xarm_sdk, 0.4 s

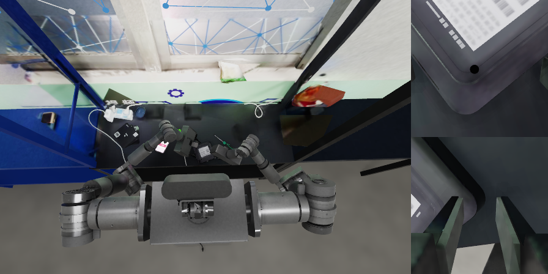R 297 -102 32, 17 33 -93, -41 -83 -37, 20. L 348 18 24, -17 -48 -86, -94 33 0, 80. Camera -10 -11 1280, 33 -2 -95, -3 -100 1
right.set_servo_cartesian([296.6, -101.9, 32.1, -158.3, -0.2, -26.4])
right.set_gripper_position(215)
left.set_servo_cartesian([348.0, 18.3, 23.6, -179.7, -30.5, -109.6])
left.set_gripper_position(850)

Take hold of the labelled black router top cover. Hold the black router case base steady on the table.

right.set_servo_cartesian([296.8, -98.7, 32.8, -157.8, -0.1, -26.3])
right.set_gripper_position(204)
left.set_servo_cartesian([348.1, 18.9, 23.2, -179.7, -30.5, -109.7])
